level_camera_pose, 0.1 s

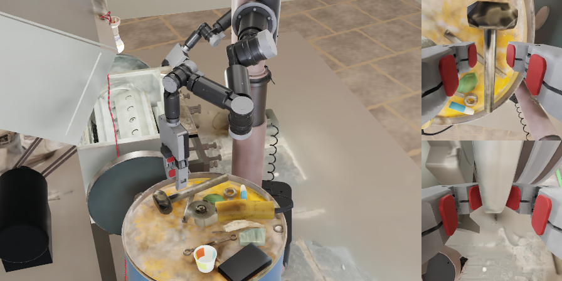R -307 1482 2385, -65 75 -16, -23 1 97, 24. L -125 1279 1415, 0 100 1, -48 -1 88, 55. Base. Head 14 58. Camera 1378, 0 61 79, 100 0 0
R423871846435575484477501597024 L469820604500600501452499588055 B500500500 E500500

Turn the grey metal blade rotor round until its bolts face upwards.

R423871846435575484476500597025 E500501
